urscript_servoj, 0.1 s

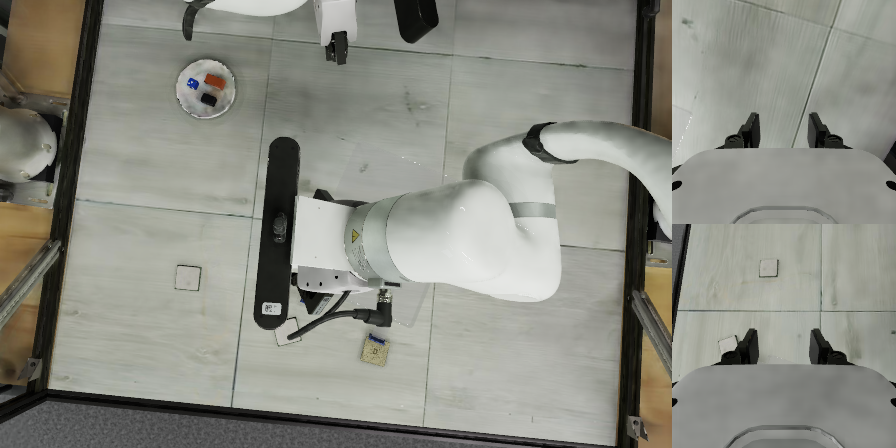R joints 20 18 -6 56 8 2 6, -128 70 150, -12 56 -82, 99 4 -11, 51. L joints 11 21 12 67 -9 46 14, 197 48 91, 0 0 -100, 97 25 0, 48. Camera -123 13 708, 7 1 -100, 10 -100 0
servoj([0.3551, 0.3168, -0.0982, 0.9725, 0.1388, 0.0288, 0.0981]) # right
rq_move(109) # right
servoj([0.1866, 0.3749, 0.2037, 1.1646, -0.1545, 0.7973, 0.2371]) # left
rq_move(118) # left

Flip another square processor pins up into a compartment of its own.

servoj([0.4016, 0.5024, -0.1033, 1.2841, 0.0806, 0.3873, 0.0707]) # right
rq_move(104) # right
rq_move(119) # left
